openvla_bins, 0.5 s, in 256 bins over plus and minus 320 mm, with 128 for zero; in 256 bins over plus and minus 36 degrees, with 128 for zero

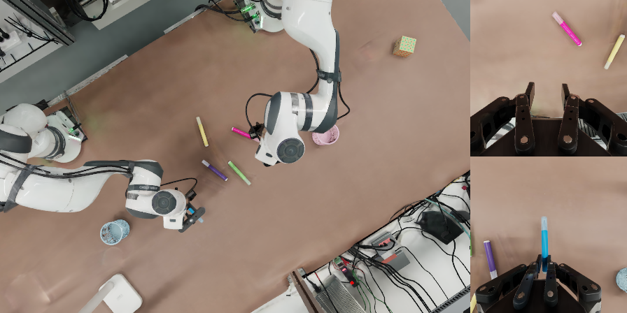R -202 189 1297, 2 15 99, -73 68 -8, 15. L 101 -117 1129, -11 -31 95, -93 35 0, 40. Camera 1382, 0 -4 -100

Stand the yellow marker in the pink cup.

87 143 99 175 47 93 1 84 136 164 152 120 136 120
